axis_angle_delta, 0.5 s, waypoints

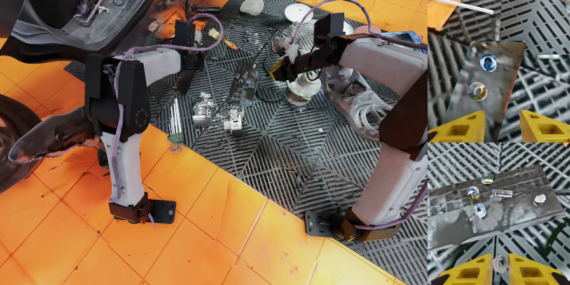R 528 -116 81, 28 67 -68, 91 -42 -4, 12. L 606 197 49, 70 -7 -71, -10 -99 0, 28. Camera 75 68 565, 30 5 -95, 7 -100 -3

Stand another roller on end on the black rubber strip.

right position: -1.8 -6.2 5.9; rotation: 0.08 -0.39 -0.92 11.6; gripper: 0.0
left position: -2.4 -7.9 3.8; rotation: -0.13 0.08 0.99 7.7; gripper: 2.7
